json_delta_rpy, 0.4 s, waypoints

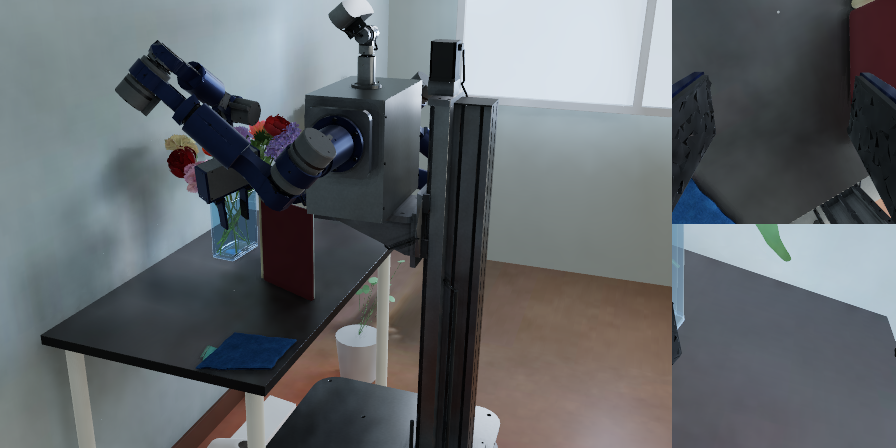R 451 -404 147, 93 -1 -36, 10 -95 29, 86. L 368 71 236, 9 -26 -96, -46 -87 20, 53. Base. Camera -493 1564 844, 35 -87 -34, -93 -37 0

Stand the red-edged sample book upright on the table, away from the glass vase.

{"right": {"rotation": {"roll": 0.0, "pitch": -0.1, "yaw": -0.1}}, "left": {"position": {"x": -40.6, "y": -144.7, "z": 52.5}, "rotation": {"roll": 11.4, "pitch": -2.2, "yaw": 5.1}, "grip": 0.62}}
